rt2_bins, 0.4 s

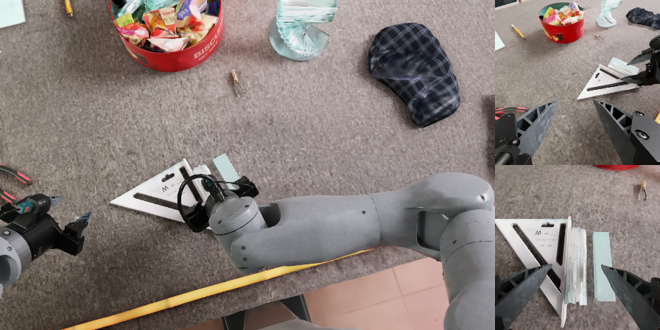R 315 39 34, 45 12 -89, 26 -97 0, 82. L 337 283 150, 44 -37 -82, -64 -77 0, 59. Camera 148 17 945, 22 -6 -97, -27 -96 0

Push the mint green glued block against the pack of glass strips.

0 129 126 132 132 128 127 1 128 128 128 128 128 128 70
